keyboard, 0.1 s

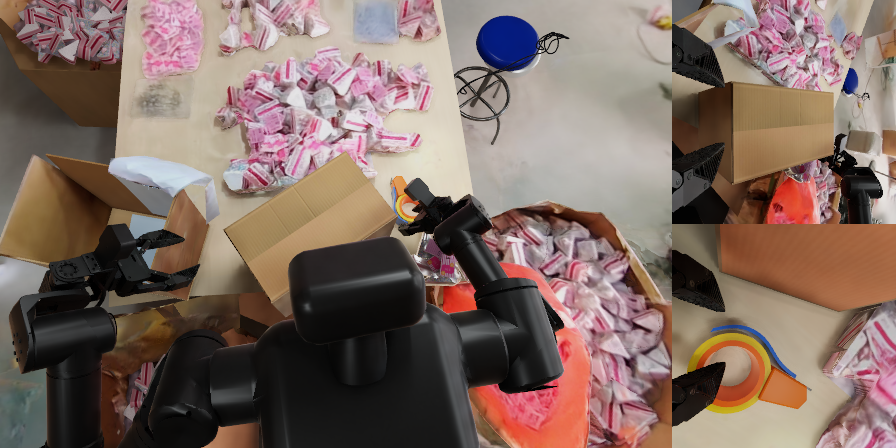R 216 1281 432, -32 91 28, 66 0 75, 59. L -302 892 225, 59 70 40, 57 -1 -82, 64. Camera 1342, 0 95 31, 100 0 0

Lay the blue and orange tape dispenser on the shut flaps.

R> a1 f3 w1 L> x1
